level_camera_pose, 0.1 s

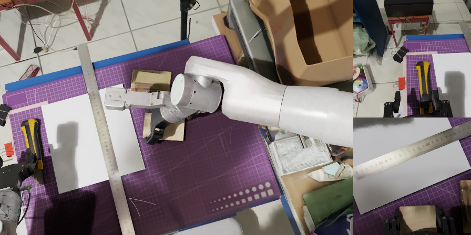R -65 932 278, -41 91 3, 7 -1 100, 65. L -362 871 180, -21 64 74, 96 1 27, 58. Camera 961, 0 95 30, 100 0 0
R484733320459591503507499600065 L410718295479564574596501527058

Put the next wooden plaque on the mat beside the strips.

R483734319459591503507499600053 L410718295478564574596501527059
